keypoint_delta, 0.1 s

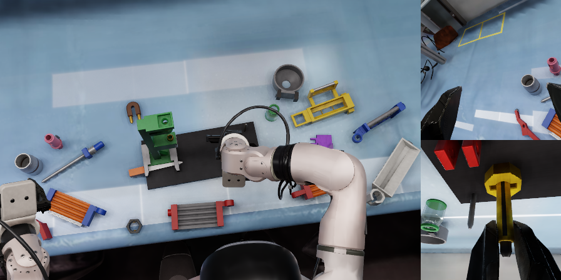R 47 882 265, -1 86 51, -100 0 -2, 14. L -357 706 115, -53 44 72, 81 51 29, 82. Camera 952, 0 96 28, 100 0 0

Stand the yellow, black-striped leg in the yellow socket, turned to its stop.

R500500499515500500485500498 L500500500504502501497497499
